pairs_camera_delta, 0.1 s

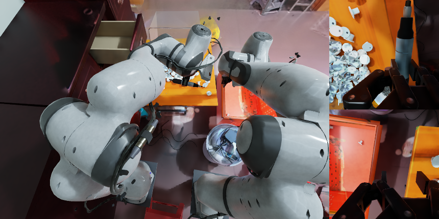R 382 -144 846, 5 38 92, -100 4 3, 57. L 112 -151 798, -4 34 94, -27 90 -34, 27. Camera 845, -7 -38 -92

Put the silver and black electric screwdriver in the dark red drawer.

R: position x=-74 y=+6 z=-11 rotation rx=+0.0 ry=+1.7 rz=+0.4 grip=+1 | L: position x=-67 y=-48 z=-59 rotation rx=+1.5 ry=+2.0 rz=+7.8 grip=-27
